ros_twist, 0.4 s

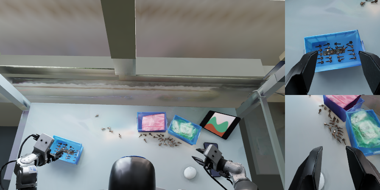R 188 -246 131, 47 69 -54, 82 -57 -2, 32. L 200 335 143, 54 -25 -80, -42 -91 0, 59. Camera 1 -7 1031, 45 -1 -89, 1 -100 2

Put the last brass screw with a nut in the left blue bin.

right_twist: {linear: {x: 0.000, y: 0.000, z: 0.000}, angular: {x: 0.00, y: 0.00, z: 0.00}}
right_gripper: {position: 0.032}
left_twist: {linear: {x: 0.001, y: -0.001, z: 0.001}, angular: {x: 0.00, y: 0.01, z: 0.00}}
left_gripper: {position: 0.060}
